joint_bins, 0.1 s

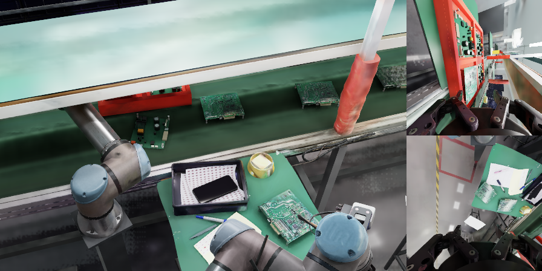R joints -71 -53 -112 -77 83 17, 368 -366 416, 48 3 -88, -1 100 2, 88. L joints 8 -168 -24 45 -47 66, 233 933 153, 75 -52 -40, 33 -22 92, 81. Camera -145 -543 1292, 37 56 -74, 84 -55 0

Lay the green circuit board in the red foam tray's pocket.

128 128 128 128 128 128 255 128 128 127 129 128 128 255
